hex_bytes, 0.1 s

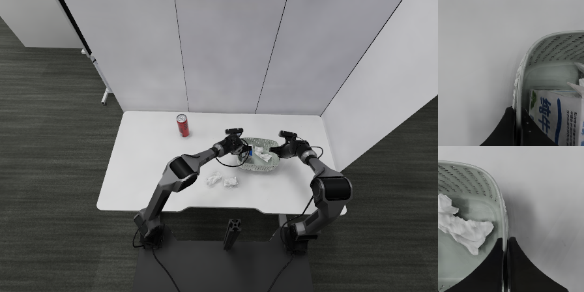R 319 962 529, -7 92 38, 99 12 -11, 2. L 110 969 546, 15 92 35, 99 -14 -6, 1. Camera 1069, 2 86 51, 100 -2 0

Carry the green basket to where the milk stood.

7F3804822800800800FFF7F37FB827800800800FFF
